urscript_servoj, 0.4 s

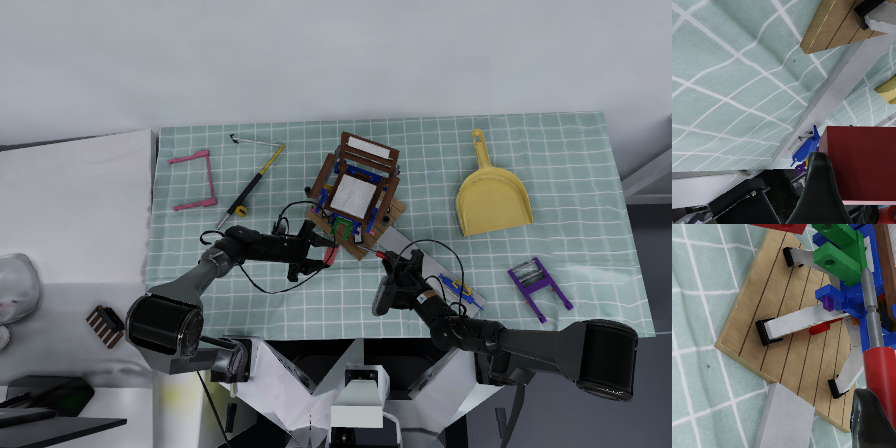R joints 73 72 -18 69 -38 -98, 205 -69 144, 73 46 -50, 65 -27 71, 13. L joints -14 91 -35 -77 51 -11, 226 73 113, 6 -78 -62, 80 -34 50, 45. Camera 0 -11 1062, 30 6 -95, 1 -100 -6
servoj([1.2672, 1.2623, -0.3101, 1.2097, -0.6692, -1.7041]) # right
rq_move(221) # right
servoj([-0.2367, 1.5801, -0.6141, -1.3412, 0.8935, -0.1907]) # left
rq_move(141) # left

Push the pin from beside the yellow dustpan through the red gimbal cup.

servoj([1.2673, 1.2628, -0.3101, 1.2077, -0.6694, -1.6967]) # right
rq_move(255) # right
servoj([-0.2248, 1.6266, -0.6610, -1.3352, 0.9222, -0.1938]) # left
rq_move(255) # left
